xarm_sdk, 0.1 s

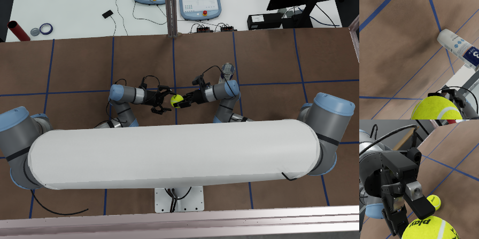R 405 -16 236, 1 88 -47, 70 -34 -62, 68. L 405 1 243, -1 -88 -47, 70 -34 62, 87. Camera -172 -24 1587, 34 0 -94, -5 -100 -2
right.set_servo_cartesian([405.4, -15.7, 235.8, -127.1, -38.5, 24.7])
right.set_gripper_position(657)
left.set_servo_cartesian([405.1, 1.3, 242.7, 127.2, 38.6, 24.8])
left.set_gripper_position(845)

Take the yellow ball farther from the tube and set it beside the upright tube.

right.set_servo_cartesian([448.8, -76.5, 229.5, -141.3, -31.9, 32.9])
right.set_gripper_position(274)
left.set_servo_cartesian([404.0, 72.6, 254.9, 133.6, 36.0, 28.7])
left.set_gripper_position(850)
